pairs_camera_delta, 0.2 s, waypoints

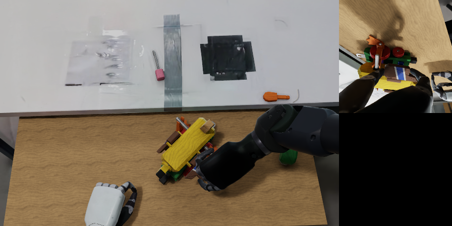R 91 132 863, -35 5 93, -57 78 -25, 50, tips 0 95 172, 1 162 187, -13 98 116, -31 103 119, -51 105 116. L -83 195 917, 73 -20 65, -4 -97 -26, 0, tips 37 100 170, 37 123 179, 37 94 119, 53 96 115, 70 102 112. Camera 905, 0 -42 -91

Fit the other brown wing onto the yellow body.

R: position x=-1 y=-2 z=+0 rotation rx=+0.4 ry=+0.1 rz=+0.1 grip=-49 thumb thumb_x=+0 thumb_y=+0 thumb_z=+0 | L: thumb thumb_x=+0 thumb_y=+0 thumb_z=+0 index index_x=+0 index_y=+0 index_z=+0 middle middle_x=+0 middle_y=+0 middle_z=+0 little little_x=+0 little_y=+0 little_z=+0
